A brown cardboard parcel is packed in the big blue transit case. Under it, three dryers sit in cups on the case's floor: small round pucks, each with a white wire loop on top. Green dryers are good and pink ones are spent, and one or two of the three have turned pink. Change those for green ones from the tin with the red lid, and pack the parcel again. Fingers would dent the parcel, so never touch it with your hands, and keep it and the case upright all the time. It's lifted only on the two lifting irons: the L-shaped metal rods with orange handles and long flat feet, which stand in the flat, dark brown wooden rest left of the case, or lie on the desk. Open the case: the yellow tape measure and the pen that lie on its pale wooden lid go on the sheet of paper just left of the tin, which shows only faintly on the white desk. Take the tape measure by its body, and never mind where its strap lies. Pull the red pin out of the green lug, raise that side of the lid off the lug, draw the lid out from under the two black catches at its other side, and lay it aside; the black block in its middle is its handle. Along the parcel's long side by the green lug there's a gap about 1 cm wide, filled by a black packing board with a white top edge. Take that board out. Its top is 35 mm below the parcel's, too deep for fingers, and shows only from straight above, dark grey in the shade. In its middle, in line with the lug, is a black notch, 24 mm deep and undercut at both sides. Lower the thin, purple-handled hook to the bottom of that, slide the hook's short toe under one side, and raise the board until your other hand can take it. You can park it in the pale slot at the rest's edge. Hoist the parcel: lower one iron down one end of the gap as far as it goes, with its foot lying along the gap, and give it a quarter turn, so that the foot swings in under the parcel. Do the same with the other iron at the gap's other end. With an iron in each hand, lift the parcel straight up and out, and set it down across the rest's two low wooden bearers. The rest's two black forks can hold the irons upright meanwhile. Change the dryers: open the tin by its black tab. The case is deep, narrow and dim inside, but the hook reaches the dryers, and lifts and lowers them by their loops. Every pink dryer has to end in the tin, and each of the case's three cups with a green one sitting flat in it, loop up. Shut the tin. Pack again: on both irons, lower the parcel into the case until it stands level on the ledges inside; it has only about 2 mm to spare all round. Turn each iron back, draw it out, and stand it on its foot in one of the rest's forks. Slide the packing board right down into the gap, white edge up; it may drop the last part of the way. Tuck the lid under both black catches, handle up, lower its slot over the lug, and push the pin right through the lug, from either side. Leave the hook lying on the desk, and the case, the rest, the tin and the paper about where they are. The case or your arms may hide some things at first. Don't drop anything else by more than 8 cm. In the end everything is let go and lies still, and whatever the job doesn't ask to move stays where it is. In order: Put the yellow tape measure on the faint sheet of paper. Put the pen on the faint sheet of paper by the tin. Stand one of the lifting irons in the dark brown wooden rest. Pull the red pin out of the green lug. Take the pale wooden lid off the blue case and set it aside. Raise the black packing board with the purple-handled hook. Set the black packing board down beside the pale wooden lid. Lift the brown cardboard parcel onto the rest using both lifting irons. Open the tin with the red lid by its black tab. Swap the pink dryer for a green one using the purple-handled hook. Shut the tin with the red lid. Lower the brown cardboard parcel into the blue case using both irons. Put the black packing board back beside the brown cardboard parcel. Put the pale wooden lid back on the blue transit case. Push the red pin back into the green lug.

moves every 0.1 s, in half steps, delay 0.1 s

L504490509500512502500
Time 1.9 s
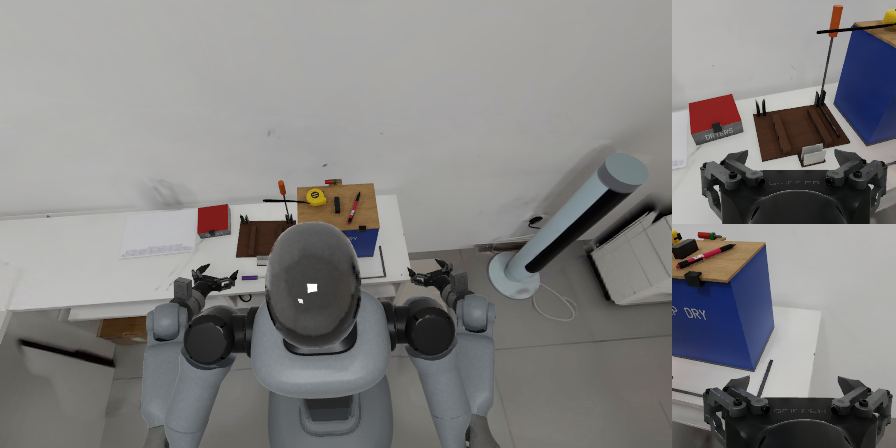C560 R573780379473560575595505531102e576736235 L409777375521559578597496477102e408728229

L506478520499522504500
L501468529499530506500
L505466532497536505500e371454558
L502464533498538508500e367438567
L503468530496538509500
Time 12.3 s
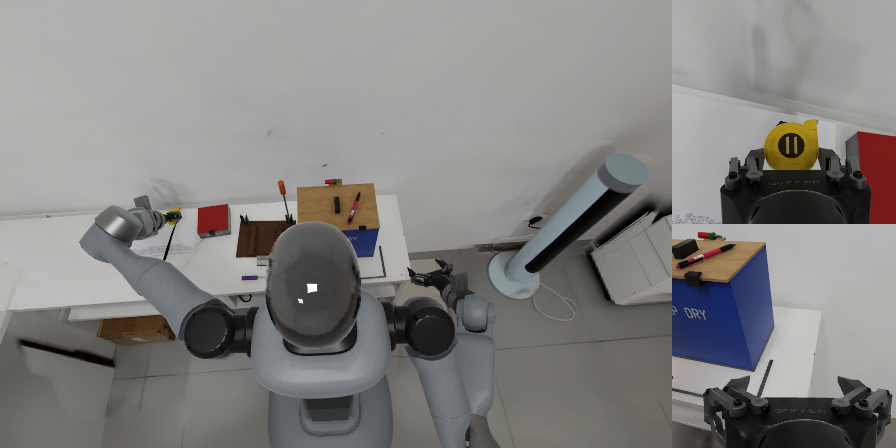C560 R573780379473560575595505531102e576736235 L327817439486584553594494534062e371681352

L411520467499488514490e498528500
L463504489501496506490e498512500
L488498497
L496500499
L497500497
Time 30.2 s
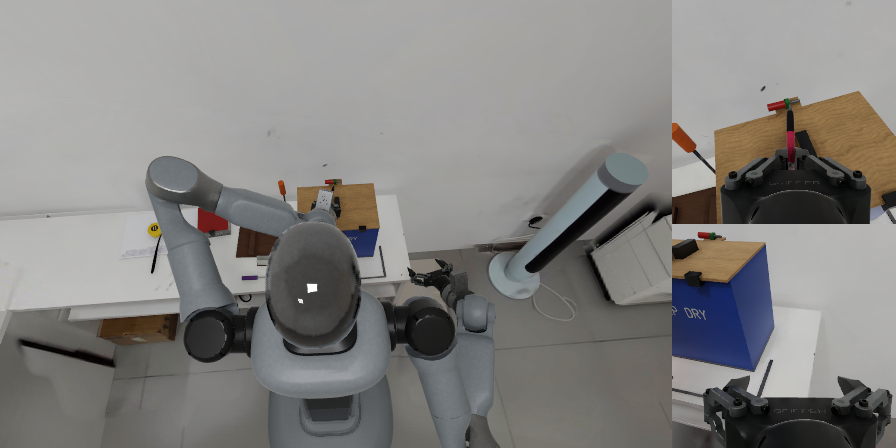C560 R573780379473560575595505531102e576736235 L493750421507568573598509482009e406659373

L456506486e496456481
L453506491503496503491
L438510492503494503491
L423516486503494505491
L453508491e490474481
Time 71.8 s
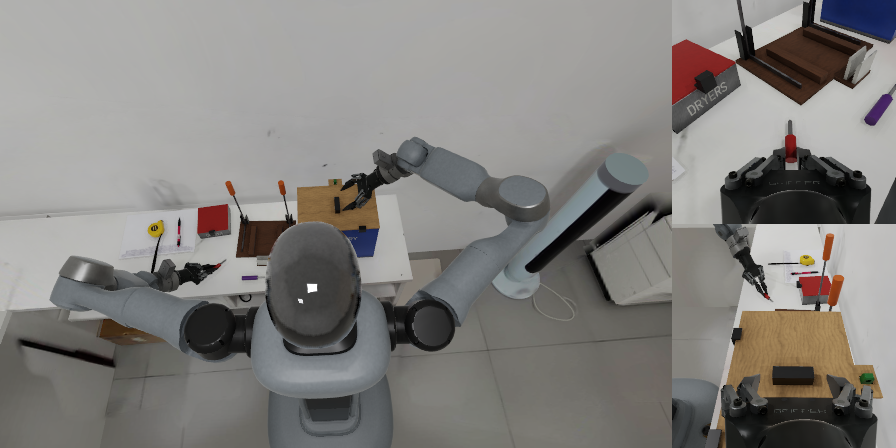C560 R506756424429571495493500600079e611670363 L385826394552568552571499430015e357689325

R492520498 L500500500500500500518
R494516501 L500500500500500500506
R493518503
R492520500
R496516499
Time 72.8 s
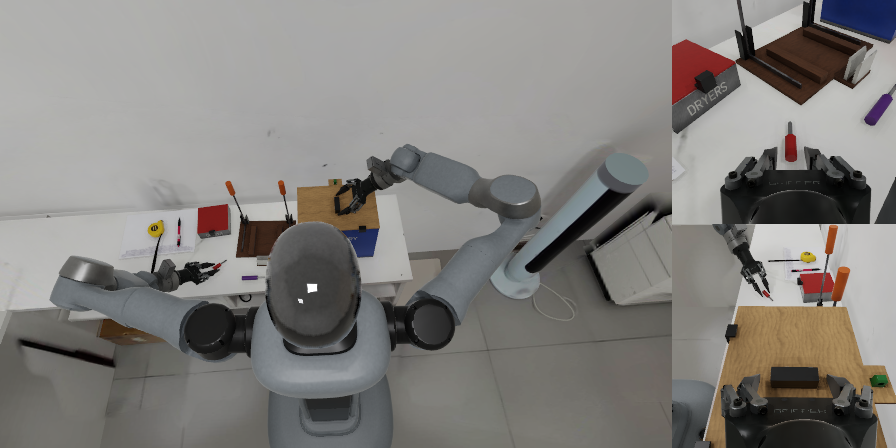C560 R502763424429570495493500600079e609673366 L385826394552568552571499430033e357689325

R500508500500500500460
R502504500500500498460
R501502502500500498460
R502502500500500498460
R502504500500500500460
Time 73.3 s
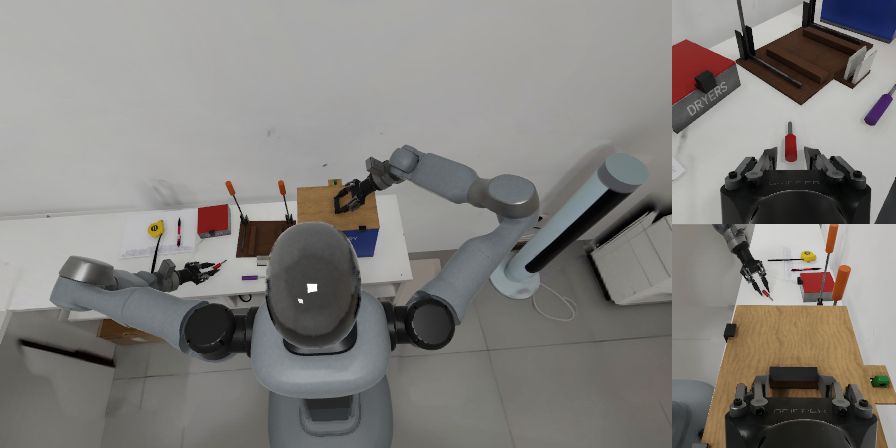C560 R502763424429570495492500600056e608673367 L385826394552568552571499430033e357689325

R502504500500502500460
hold
hold
hold
hold
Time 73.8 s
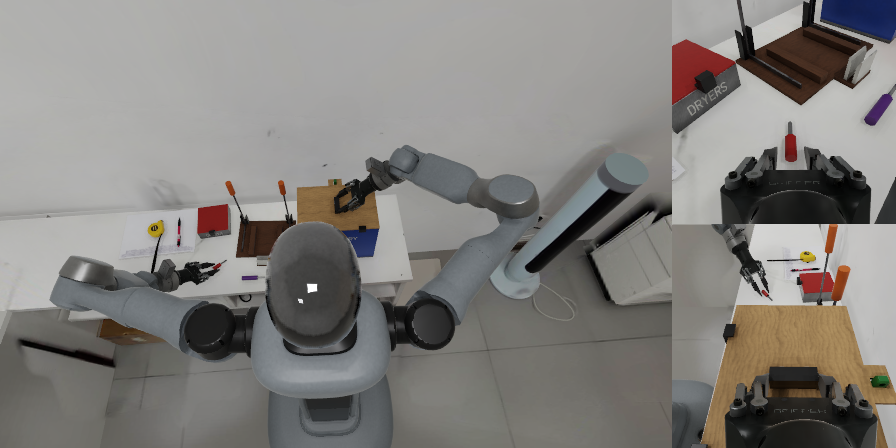C560 R502763424429570495493500600056e608673367 L385826394552568552571499430033e357689324

hold
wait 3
R502498499502500499490 L496482493
R502494499506500499490 L489464487
R500490498512498501490 L488454481497490495500
R500486498516498502490 L493452478494480492500
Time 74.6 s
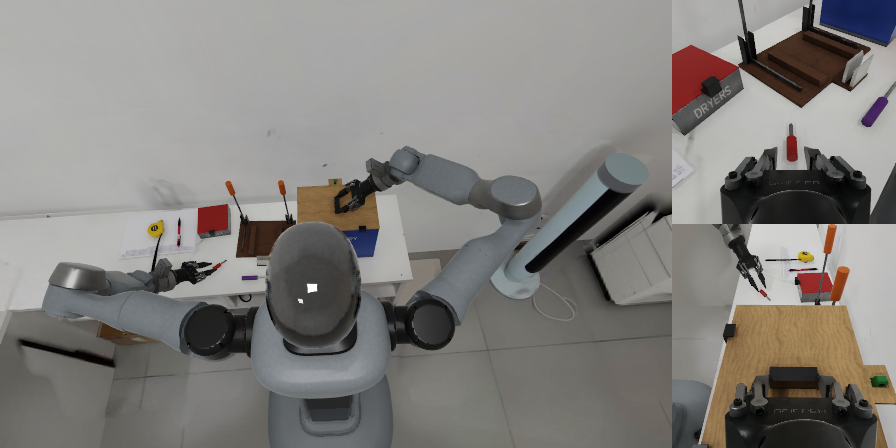C560 R502762424429570498493496600056e610673365 L382820392551568552573498431033e355688314

R500486498514500501490 L504460476491472488500
R500488498512500501490 L513470480492466484500
R499492504506500499490 L518478484493466484500
R497494512 L520480486493466484500
R498494518 L520482486491466486500
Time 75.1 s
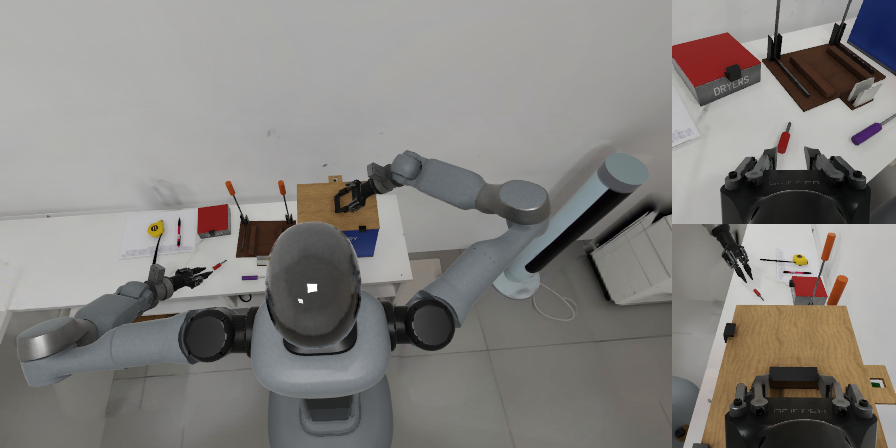C560 R502761424429570503493488599056e612672363 L383814386542568560589483456033e354692284

R498492524 L521488482491466486500
R498484526 L525488483492468484500
R496474528 L525492479491468486500
R496464526503502503490 L525492481493466486500
R497458528503504503490 L530492478491466486500
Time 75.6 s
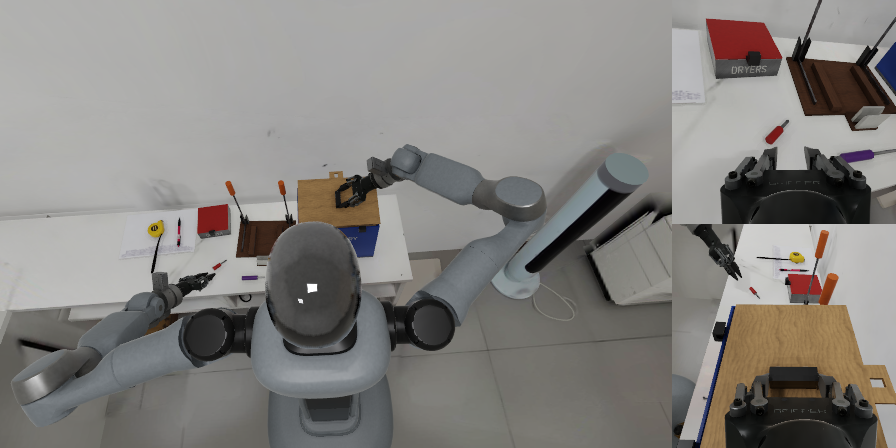C560 R503758429429571504494488599056e612672363 L386813381530569566594469488033e359696267

R516458518501512504490 L534492479491468486500
R533458510501518504490 L539490483493468484500
R550458497501520504490 L537494484493472486500
R556460491501520504490 L536494486494478490500
R560462489501522506490 L533492489496480491500
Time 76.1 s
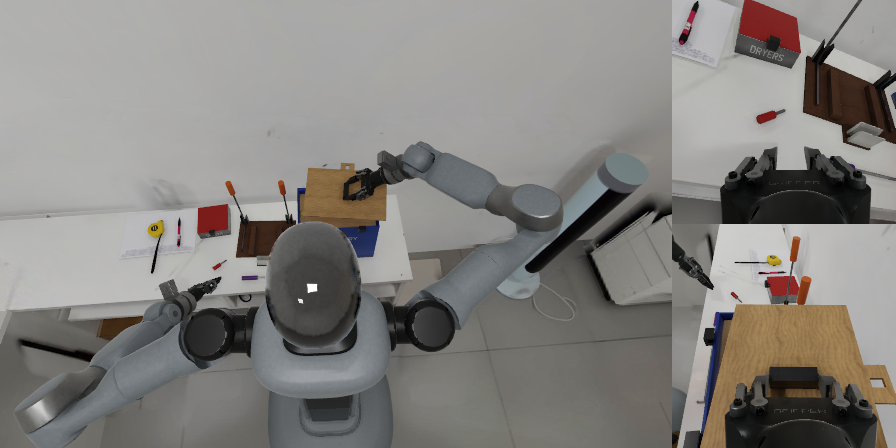C560 R513751431430570516510488599056e619671354 L393812376519571568590459517033e363698258

R539472491501516504490 L527494492497486493500
R540476489501516504490 L522498495497486493500
R551474485501518506490 L524498495496482493500
R565472487500522508490 L530498493494480492500
R541478491501516506490 L523496497497486493500
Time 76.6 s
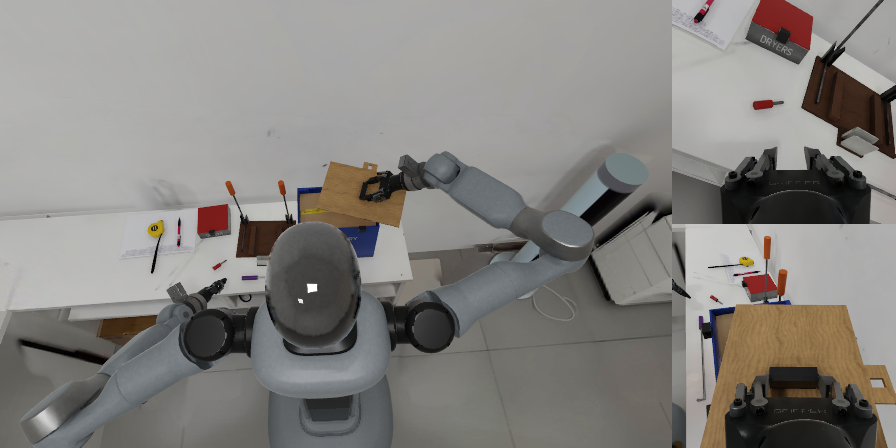C560 R528747428432567528529490595056e629674337 L398812374513573567583455533033e366701254

R541482491501516506490 L523498497496484493500
R554484488503520507490 L519502496493478494500
R566486489502524509490 L529498499494478492500
R562492488502526511490 L527500498492478490500
R564498490503528513490 L526500502491476488500
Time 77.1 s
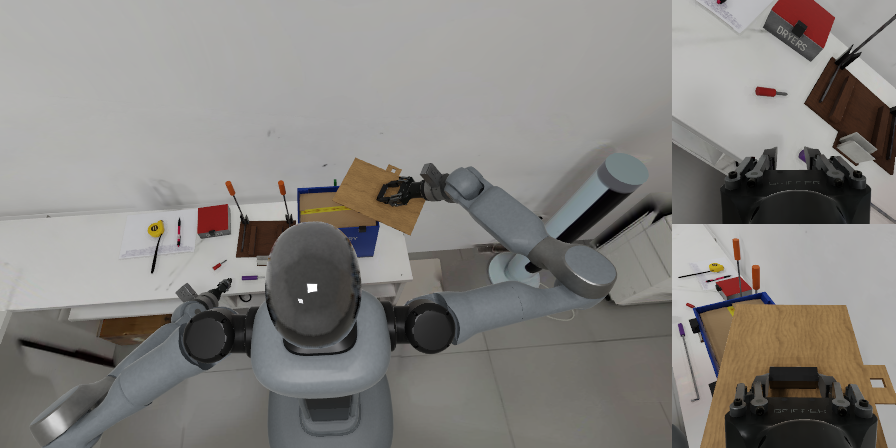C560 R543746426435564542548491587056e635681319 L403813373505577564572453551033e368707253

R549500491502522511490 L522500503492480490500
R548510495502522511490 L521502505492480490500
R554518498505526515490 L520506503489476487500
R544520498503522513490 L518500504491482488500
R539526501501522513490 L515500506491484486500
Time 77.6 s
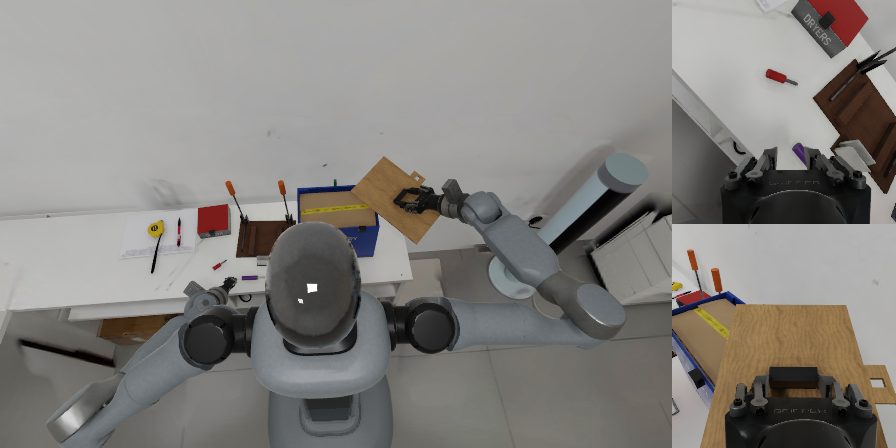C560 R558751424441557557567496574056e637689303 L407814374501582557556452568033e369715255

R541528510505524515490 L515504506490482483500
R538532505502520511490 L511504507491484488500
R537534511502520511490 L509504506491486486500
R541536520503524513490 L511504507488484481500
R543544516500524510490 L504504507489486485500
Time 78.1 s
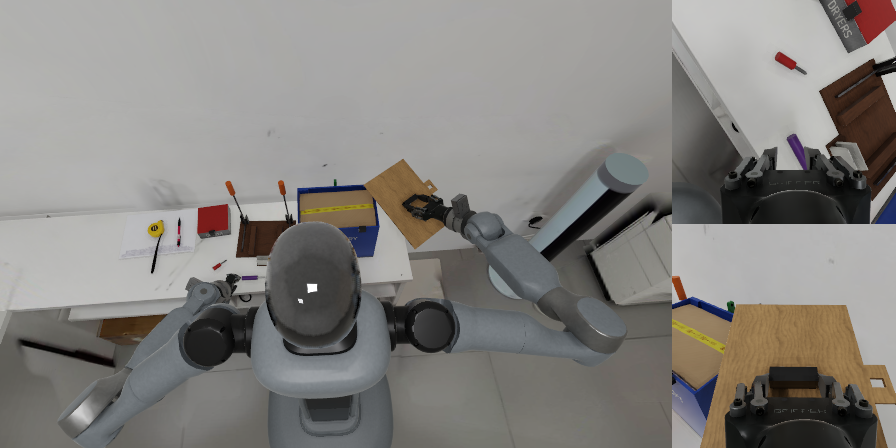C560 R567760427448550570581502558056e637691298 L411816374507587548537453580033e370721258

R537544519500522510490 L502502511491488486500
R533546526502522511490 L504504507490486483500
R535556527498522508490 L502504511490486483500
R528558529497522505490 L504504511487484476500
R519556531497522503490 L504506511486482472500
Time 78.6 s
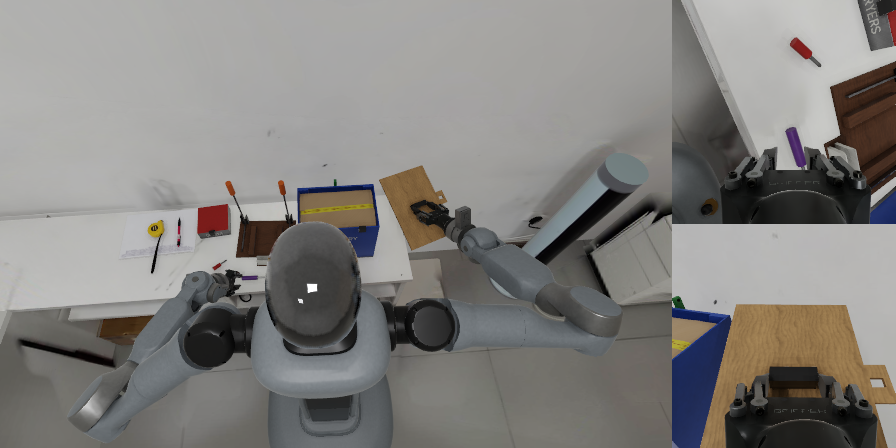C560 R577774433461547579592510539056e637688305 L414817376517590540519457588033e371727262

R507550524496516501490 L501506515486482472500
R500544518494512501490 L501508513484482472500
R491548522492512498490 L497506514489486479500
R482558524491514494490 L494506509493490486500e537550500
R474562523489514493490 L499504506493492488500e546560495
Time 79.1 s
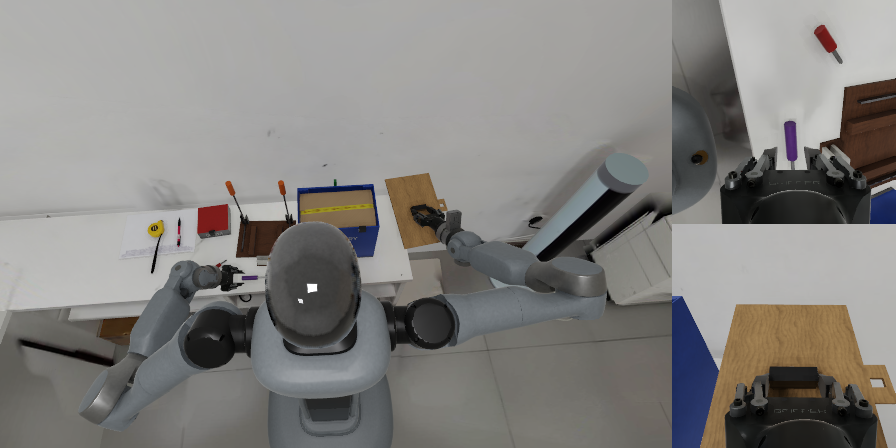C560 R578789438475554581597510523056e634685323 L415818378532589532499466594033e374733265

R478540515493508496490 L501502506496492491500
R474536516493506494490 L496498507
R471546520492510492490 Le532532495
R457554519490508491490 Le538538495
R468536515493504496490e463500571 L501498504
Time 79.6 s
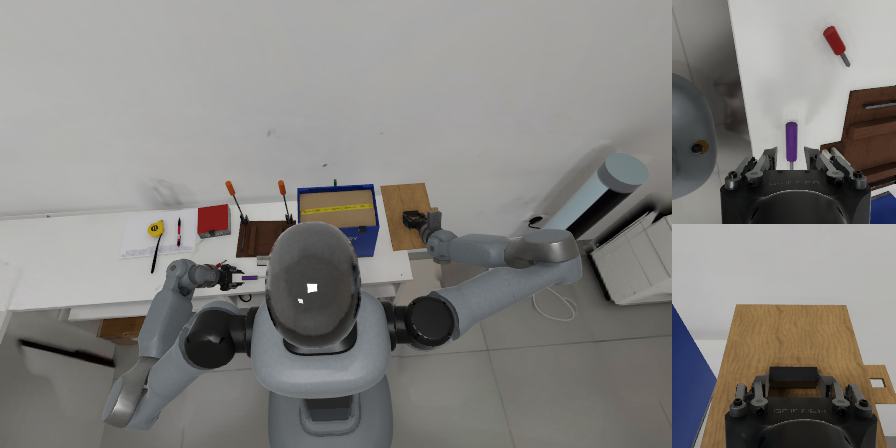C560 R573804440488564576599505512056e627687343 L415819379535588531495468595033e381742264

R470536515493504496490e459500568 L497498503
R472546516492506492490
R462548514494504492490 Le523522499
R469536511497502495490 Le525524498
R479528511499502498490e460504546
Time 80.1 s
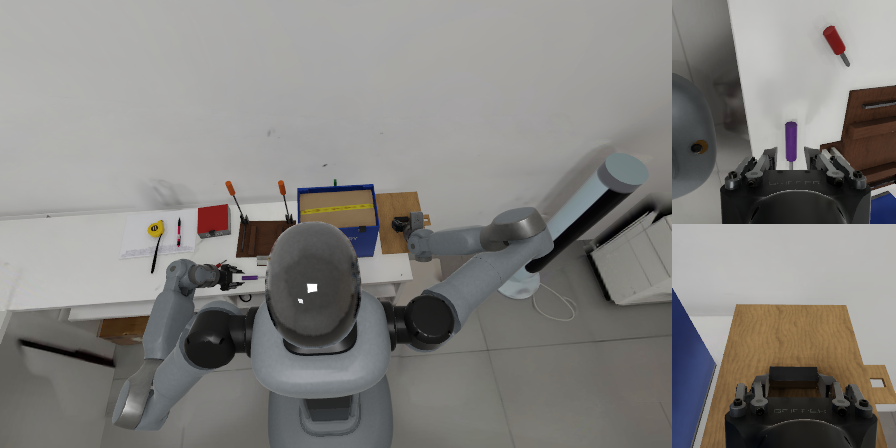C560 R567816441495570571600500508056e618690358 L415819379535588532494468595033e385745264

R485524513e461500542 L498498501
R485520511
R489516510
R492508508
R489504510e476490525 Le512510501
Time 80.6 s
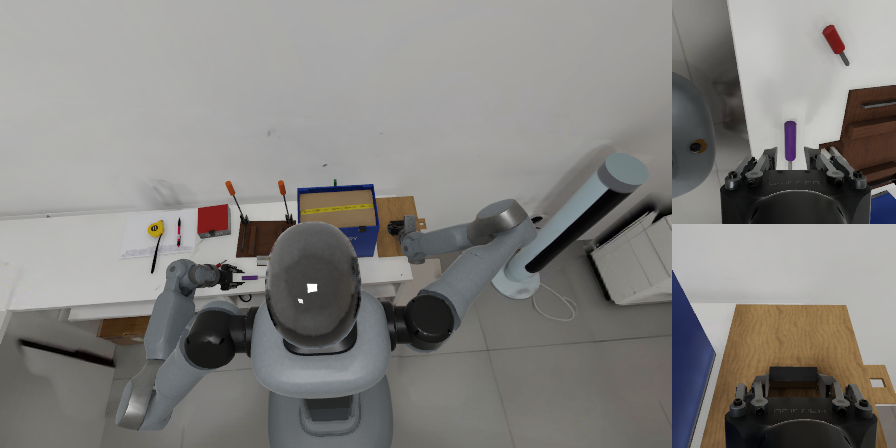C560 R565823441496571570600499507056e611692365 L415819379535588532494468595033e386746263

R489502512e470488530 Le512512501
R489504512
R493502513
R491504510
R489504510e482496516
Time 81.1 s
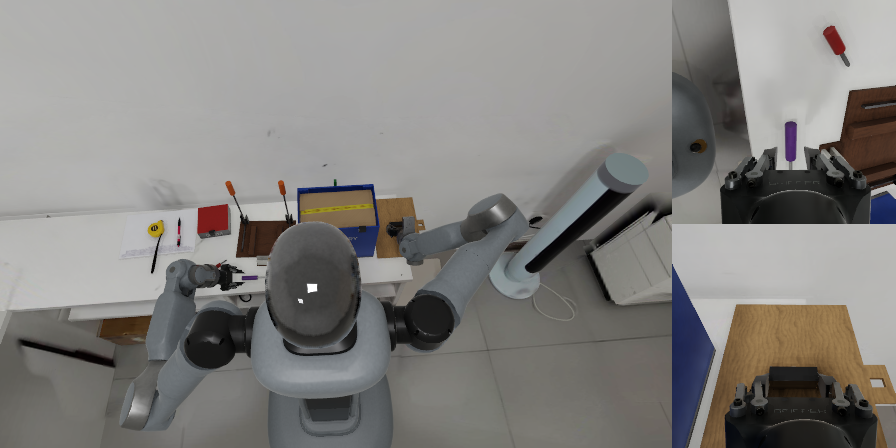C560 R564826441496571570600499507056e607692369 L415819379535588532494468595033e388747263

R489500512e479494518
R492498508
R494498507
R495496505
R497496505
